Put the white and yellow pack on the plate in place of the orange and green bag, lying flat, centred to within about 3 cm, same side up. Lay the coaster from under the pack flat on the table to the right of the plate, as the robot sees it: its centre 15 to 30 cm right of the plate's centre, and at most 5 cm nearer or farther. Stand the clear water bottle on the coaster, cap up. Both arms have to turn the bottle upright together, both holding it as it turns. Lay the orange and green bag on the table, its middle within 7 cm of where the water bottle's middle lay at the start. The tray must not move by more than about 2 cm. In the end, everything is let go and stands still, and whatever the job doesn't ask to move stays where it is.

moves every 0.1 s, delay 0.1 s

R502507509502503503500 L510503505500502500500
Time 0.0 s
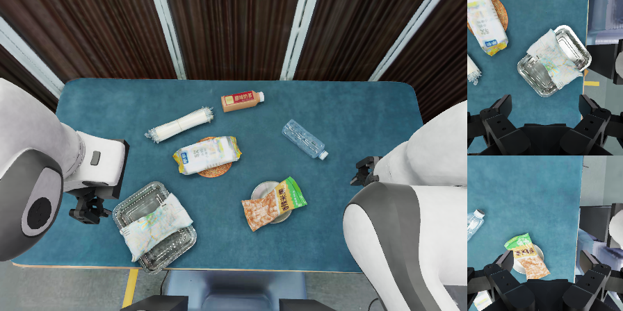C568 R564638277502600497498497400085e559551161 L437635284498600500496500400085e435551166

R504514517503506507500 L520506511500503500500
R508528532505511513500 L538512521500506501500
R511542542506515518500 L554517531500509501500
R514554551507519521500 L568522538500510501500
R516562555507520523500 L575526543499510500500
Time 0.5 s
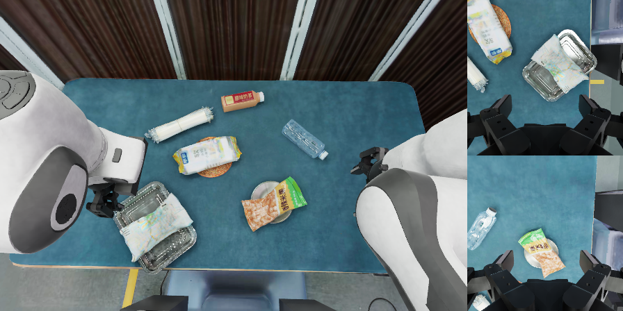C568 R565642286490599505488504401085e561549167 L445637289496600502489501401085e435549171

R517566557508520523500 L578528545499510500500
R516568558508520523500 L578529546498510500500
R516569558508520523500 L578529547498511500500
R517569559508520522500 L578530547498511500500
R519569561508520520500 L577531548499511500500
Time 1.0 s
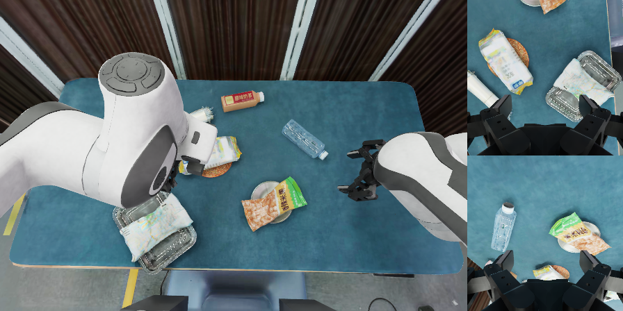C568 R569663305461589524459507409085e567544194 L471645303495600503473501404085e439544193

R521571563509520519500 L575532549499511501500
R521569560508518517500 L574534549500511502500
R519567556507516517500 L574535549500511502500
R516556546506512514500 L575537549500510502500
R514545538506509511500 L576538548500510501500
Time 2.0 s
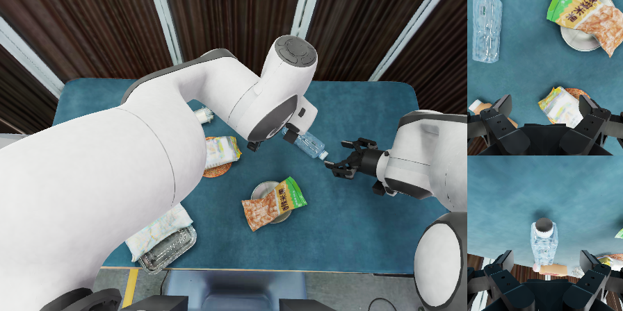C568 R577692329447568550431499427085e565557242 L522666332494600506445502417085e456558242

R499502504 L573542547500510503500
R500504502 L568540545500510503500
R500504501 L563538543500510503500
R501504501 L550532538500508502500
R500503501 L540526533500507502500
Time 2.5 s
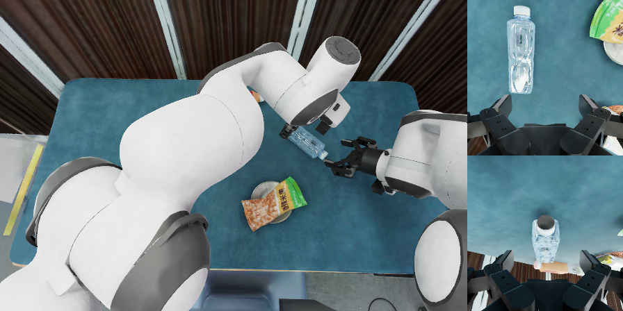C568 R577692330446567551431500428085e566557243 L546679345494600506435501424085e469578258

L524518525500505502500
L513510518501503502500
L506505512
L502502508
L501502505
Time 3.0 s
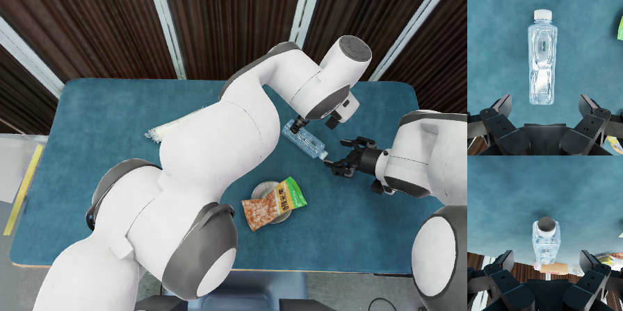C568 R577693331446567551431500427085e566558244 L554684351494600506432501427085e476592263

L500502504
L501504502
L501504501
L500503501
hold
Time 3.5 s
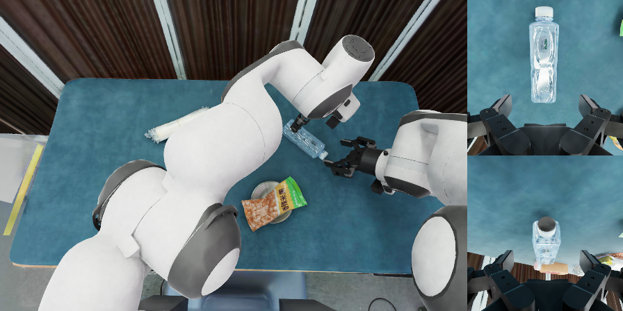C568 R577693331446567551431500427085e566558244 L554684352492599507431500428085e477593263

hold
hold
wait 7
R495506504 L499511500
R490514510500501500500 L498523501
R483525517 L497542503
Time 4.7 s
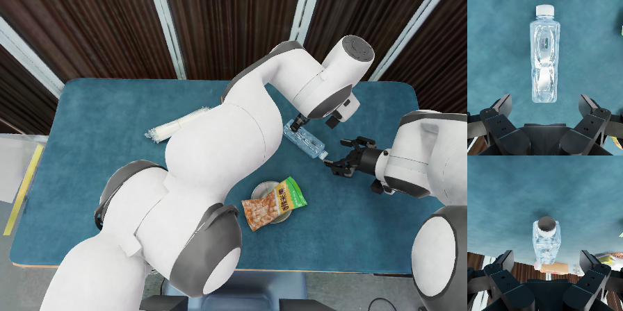C568 R576693331446566552431500428085e565559245 L554685352492599507431500428085e478596264

R478537523 L497558506500501500500
R479541525 L498560508
R481542525498500497500 L501557508
R486538523498500497500 L503545509
R489532521498500497500 L505535510502501497500
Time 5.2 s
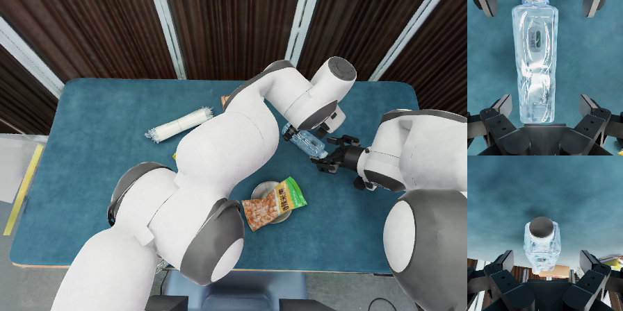C568 R567702338445565552430499429085e563564251 L550704352490599505431497428085e479602266

R495523516 L506521510502501497500
R499516512 L507511509503500498500
R502511508 L507504508503500498500
R503508506 L507502508503500498500
R503508505 L506502507503500498500
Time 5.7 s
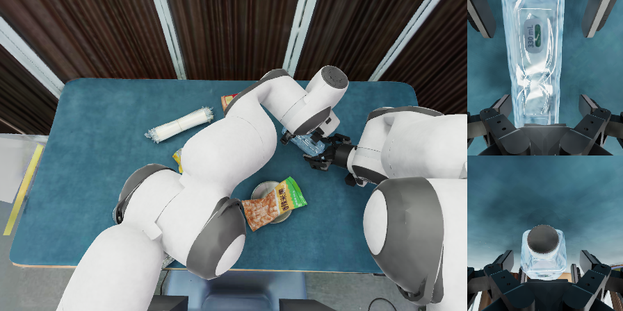C568 R565706340446566552430499428085e562568255 L550709353491599505430497428085e479606267

R502508504 L506503506
R501507503 L505504505
R500506502 L503504503
R500504501 L502503502
hold
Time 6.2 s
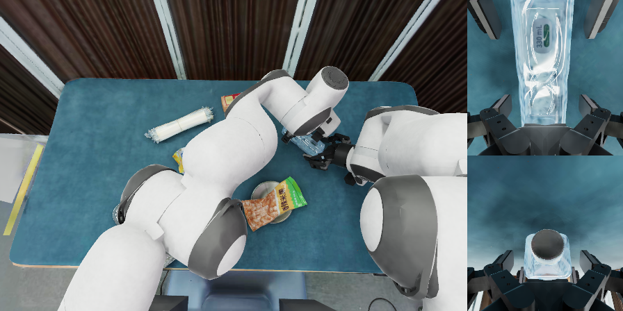C568 R566708341447567551430499428085e561569256 L552710354492599507430500429085e480607267

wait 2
R500498500
R500498500
R500498500
R500498499
R500498499
R500498499
R500498499
R500498499501500500460 L499499499499500500460
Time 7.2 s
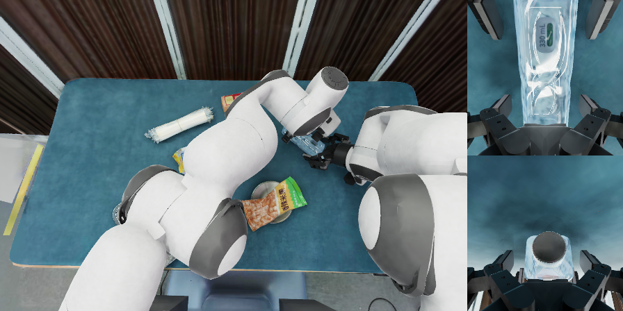C568 R566709342447567551430499428085e561569257 L552710355493599508430500428085e480608267

R500498499501500500460 L499499499499500500460
R500498499501500500460 L499499499499500500460
R500498499500500500460 L499499499499500500460
R500498499500500500460 L499499499499500500460
R500498498500500500460 L499499499499500500460
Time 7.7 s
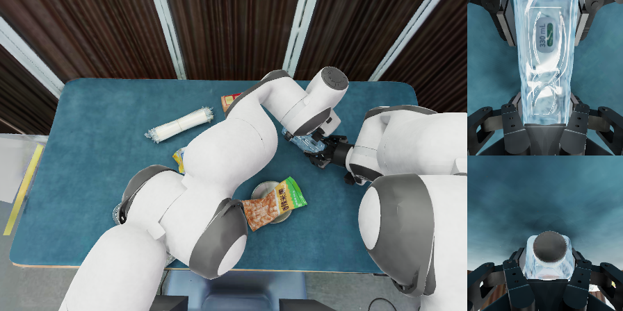C568 R566709342447567552430500428050e561569257 L552710355493599508430500428049e480608267

R500498499500500500460 L499500498499500500460
R500499499500500500460 L499500498499500500460
R500499499500500500460 L499500498499500500460
L499500498
L499500498
L499500498
L499500498
R500486499498500498490 L499488498497500499490
R500473498496500496490 L499477497495500497490
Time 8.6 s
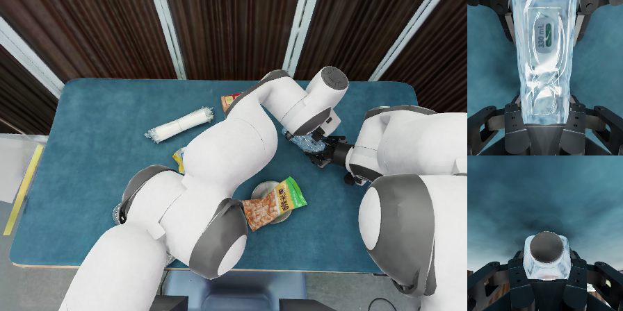C568 R566708341447567552430500428046e561567255 L552710355493599507430500428046e479607268

R499456496491499491490 L499466494491500491490
R497443494488499486490 L497457491487499486490
R494441491485499483490 L495457487484499483490
R491445487484499481490 L493462483483499481490
R490452483483499480490 L492470478482499480490
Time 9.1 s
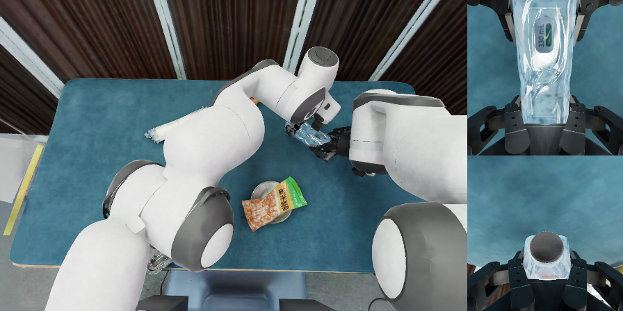C568 R566692341459582540432501427046e558559245 L553698353509599493432501427046e472603270

R490459481482498480490 L494477474482499479490
R491463480481498479490 L495480472481499479490
R491464480481498479490 L496481472482499479490
R491464481482499478490 L498479472482499478490
R490463482482499478490 L498478472482499478490
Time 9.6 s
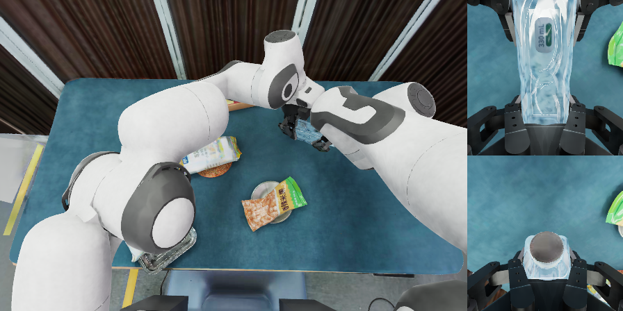C568 R564679336480596520434502425046e555551232 L552691346533590473434502424046e460597273

R490463482481498478490 L499477472482499478490
R490463484481498478490 L500476473482498478490
R492463487480498477490 L502475475482497478490
R492464489480497476490 L503475476482497477490
R493465490480497475490 L505475477482496476490
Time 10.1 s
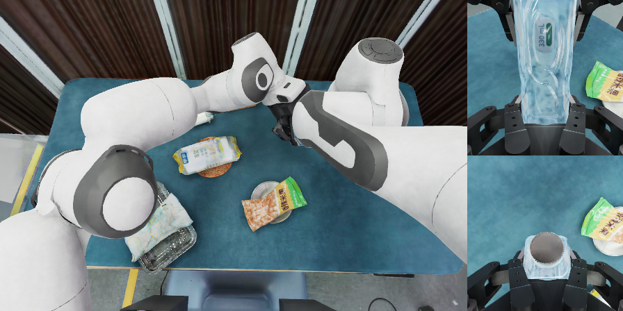C568 R560666329505600499437502423046e555548225 L552682337555570455436501423046e448596276

R493465491480497475490 L507474478481496475490
R493467493479497474490 L508474478481496475490
R493468494479497473490 L508474480481496475490
R492470496479497472490 L508474481482495475490
R491470497479497472490 L507473482482495475490
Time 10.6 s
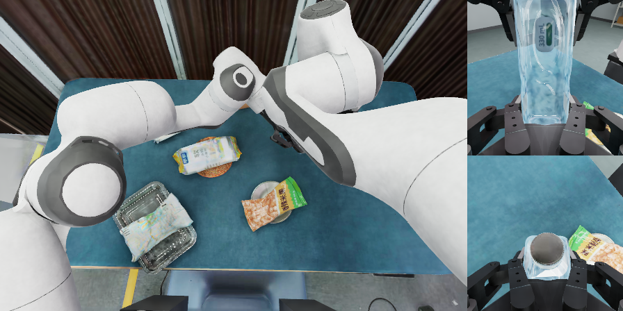C568 R557652323532591475440500420046e549550228 L553671326573537443439499421046e436599278

R492475499481497475490 L506476485484495478490
R493478500484497477490 L506478488486495481490
R496486503489498483490 L505485494491496487490
R499491504492499487490 L505490498495497491490
R501495505495499491490 L505494501498498495490
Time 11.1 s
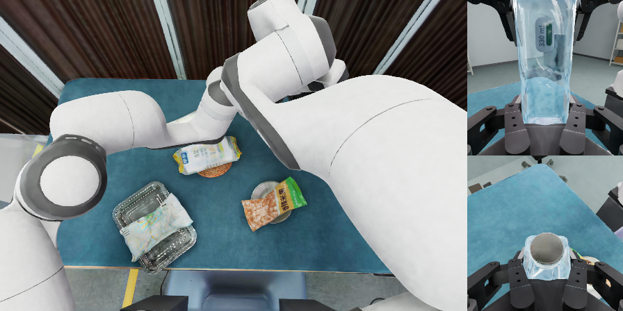C568 R554645321549579464442499419046e541554233 L554665321580515441441498419046e430603279

R502496505496499492490 L505495502499498496490
R503497505497499493490 L505496502499498497490
R502497505497499493490 L505496502499498497490
R502499505498500494490 L504498502500498497490
R501501504499500496490 L502500502
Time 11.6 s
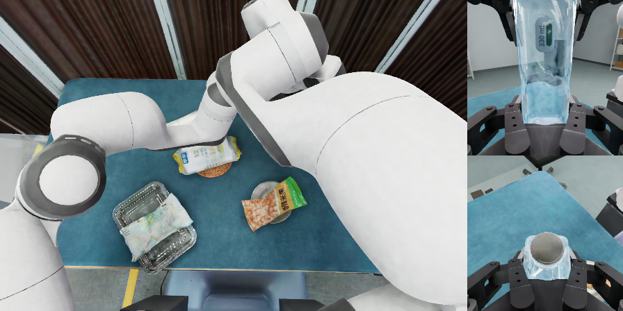C568 R554644321553576462442499418046e539556235 L555664321580511442441499419046e429605280

R501502504 L502501502
R502502503 L502500501
R502500502 L502499500
R502500501 L502498500
L501498499
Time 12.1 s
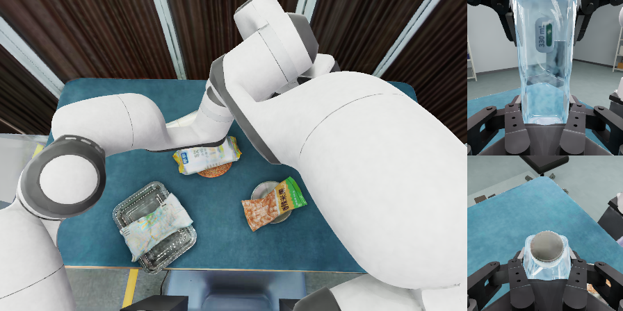C568 R554644322555574461443500418046e537557237 L555664322581510443442499418046e429605280

hold
hold
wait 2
L500500498
L500500498500501500539
L500500498500501500539
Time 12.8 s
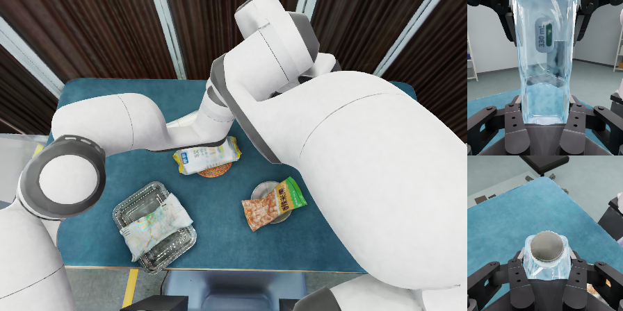C568 R554644322556574461443500418046e537557237 L555664322582510443443500418046e429605280

L500500498500501500539
L498503499499500502531
R498499497 L495508501498499503522
R497498497 L494510502498499503513
R497498497 L495508503498499503500
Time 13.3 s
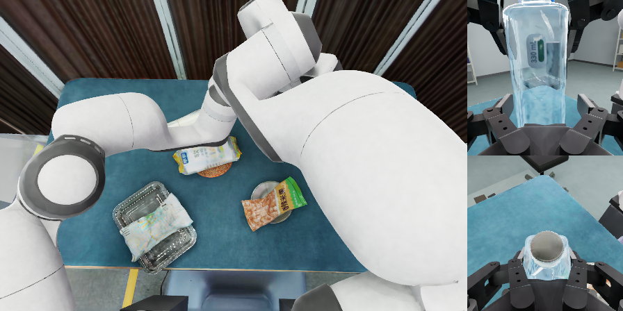C568 R555645323555574461442500418046e537557237 L556662321581509442442502419083e429605280

R497498497 L496506502499499503500
R498498497 L498502501
R498498497
R498498497
R499498497
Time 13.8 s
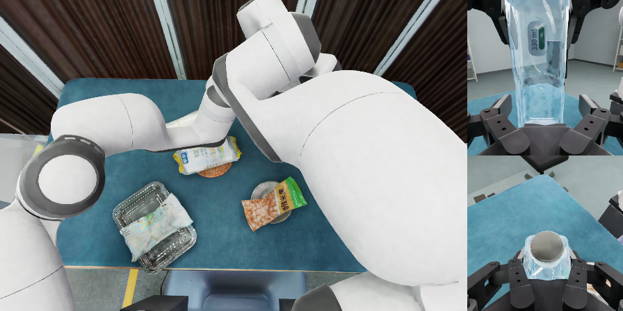C568 R554645323554575461442500418046e537557237 L555664321581510443442500418085e428605280

R500498497
R501499497
R513499498499499499490 L491500508
R525500499499497499490 L481499516
R546502503499495499490 L461496527
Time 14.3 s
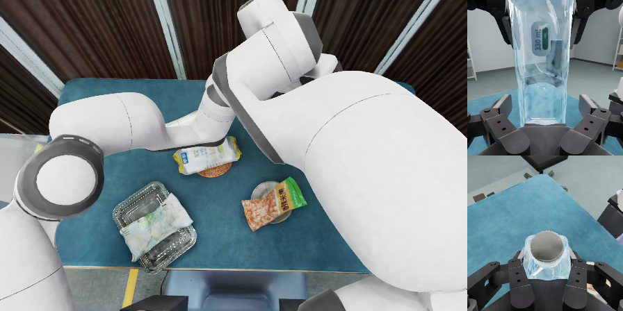C568 R555644322554575461442500419046e538556236 L554664322581511443443499418085e428604279

R565504508500492499490 L445493536500499501500
R575512520500490500490 L428494530501496509500
R578519529499489500490 L418497520503493516500
R572529541499488500490 L414500500505491524500
R565536550498487499490 L413502483506490530500
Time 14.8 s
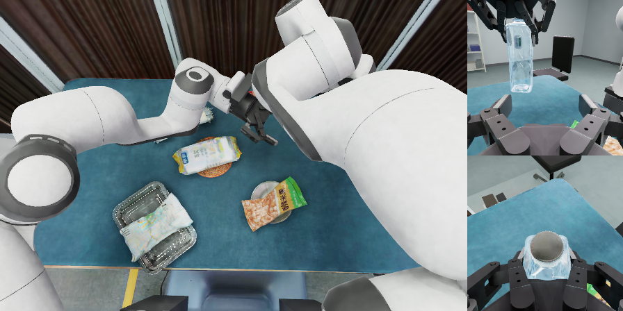C568 R576648327556576466447501415046e543556238 L533662333585516449449495414085e419598275

R560542558497487498490 L414506472507488535500
R558544564497487496490 L415508467507487537500
R557544568497487495490 L414509466507486538500
R557545570497488496490 L414509467507485538500
R549545562496489497490 L414508468507484538500
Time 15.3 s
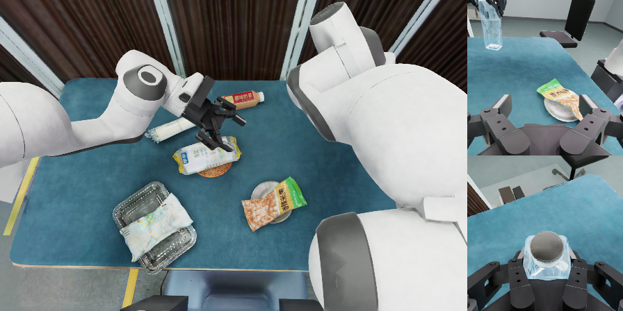C568 R596661343559577474458502409046e545564250 L501663327579549464468484407085e413570256

R541546554496491497490 L415506470508484537500
R526544540497493498490 L416504471508484537500
R514542529497495498490 L417503472508485537500
R506536521497495499490 L418501473508485536500
R503529517498496499490 L418501473507485536500
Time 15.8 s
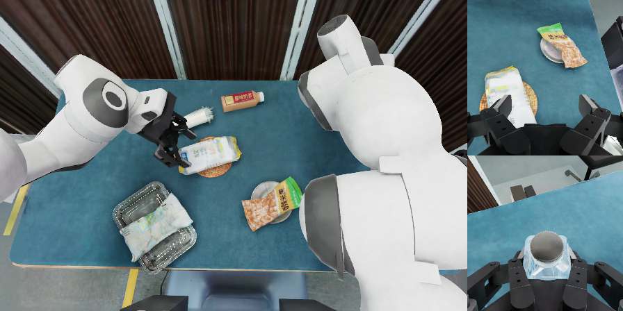C568 R607677355562575476464501407046e547578262 L466666317554582484500481402085e429549228

R504525515498497499490 L416502474507486537500
R506522513 L415502474506487537500
R507517513 L421502477506488535500
R507513512 L428501479505489532500
R507510512 L444501484504492526500
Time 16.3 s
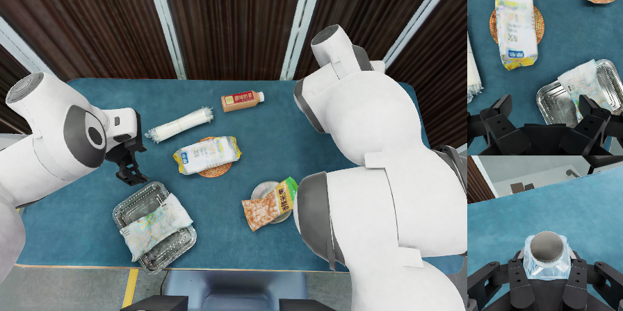C568 R607683355562574476465500406046e546582265 L435667308518598497526493404085e446544211

R506508512 L457500488503495521500
R506507511 L476500495502499514500
R506507511 L490500500501501509500
R505507510 L499500503500503505500
R504506508 L503500505500504504500
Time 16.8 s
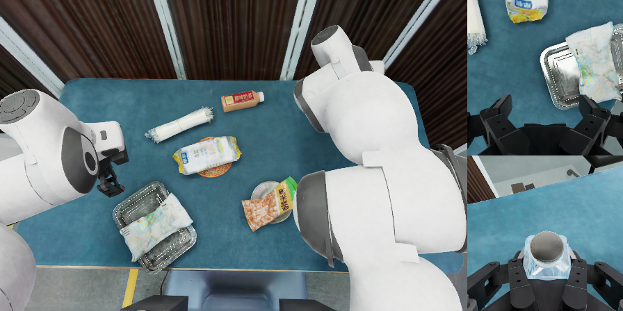C568 R607684357563574477465500406046e546583266 L423667303503600500535499406085e452545205

R502503505 L504500506500504503500
R501502502 L505501506500504503500
R500502500 L505501506500503502500
R500502499 L504500505
R500502498 L503500505
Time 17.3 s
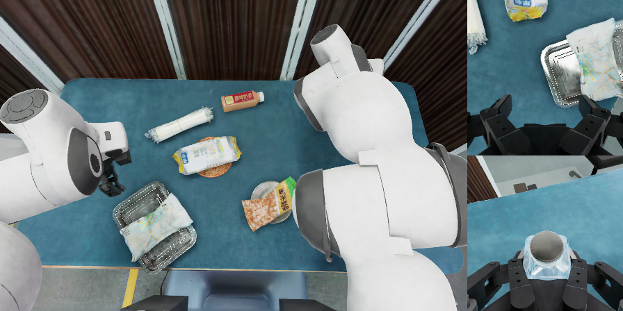C568 R608684359563574477466500406046e547585267 L424667304499600500532500405085e453545205

R500502498 L501500504
R500502498 L501500504
R500502498 L501500503
R500502498 L500501502
R500502498
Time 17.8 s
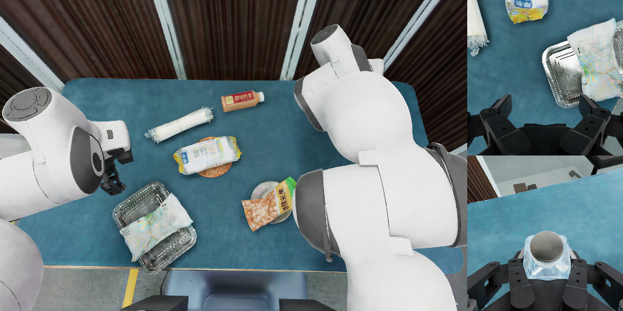C568 R608684359563574477466500406046e547585267 L424667305500600500532501405085e453545206

R500502498
R500502498
R500502498
R500502498
R500502498
R500502499500500500539
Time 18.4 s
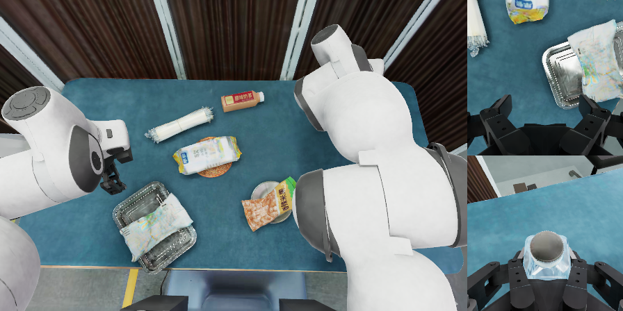C568 R608684359563574477466500406046e547586267 L424667305500600500532500405085e452545206

R500502499500500500539
R500502499500500500539
R500499500500499500532
R500494502501499500524
R499491502502499500515
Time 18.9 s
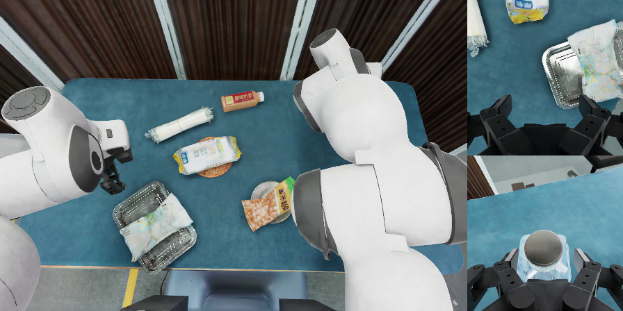C568 R608687358563574476466499406074e546587268 L424667305500600500532500405085e452545206

R499491502501500500506
R498491500
R497493499
R498495498
R498498497
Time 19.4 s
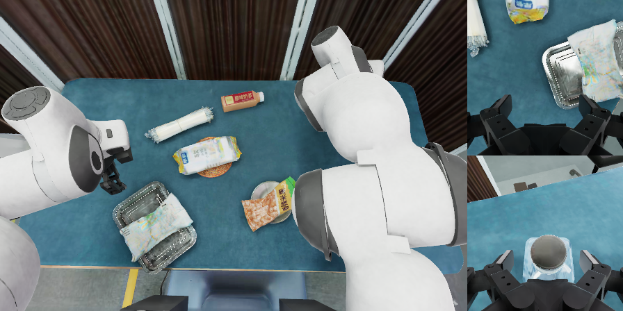C568 R608685359563574478466500406085e547586267 L424667305500600500532500405085e452545206

R499500496
R500501496
R500501496
R494493500
R488486503
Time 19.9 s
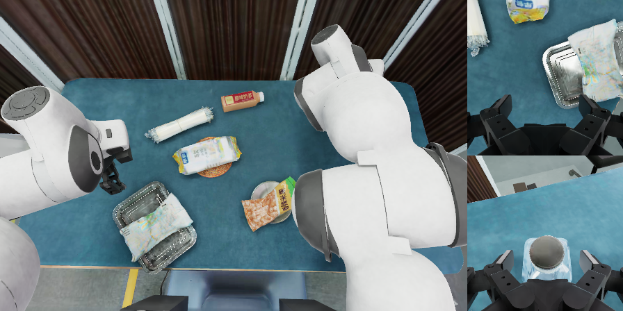C568 R608685359563574477466500406085e546585267 L424667305500600500532500405085e452545206

R477473508
R469462513
R467459516
R469460516
R480474513
